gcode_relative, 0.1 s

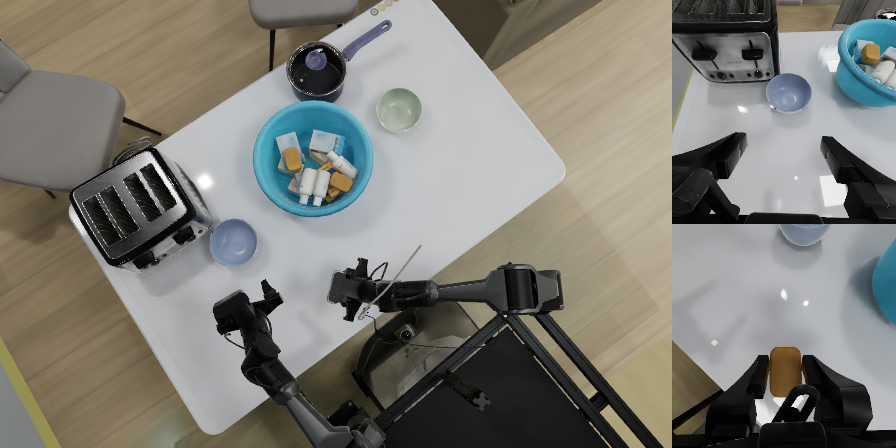R 318 110 86, 37 31 -87, 63 -78 -1, 38. L 438 307 168, 65 -11 -75, -17 -98 0, 87. Camera 299 137 1258, 13 -10 -99, -61 -80 0

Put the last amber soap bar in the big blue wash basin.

T1 G91 G1 X7.8 Y-4.6 Z5.4 A0.3 B-0.8 C-0.6 S30.8
T2 G91 G1 X0.0 Y0.0 Z0.0 A0.0 B0.0 C0.0 S87.8
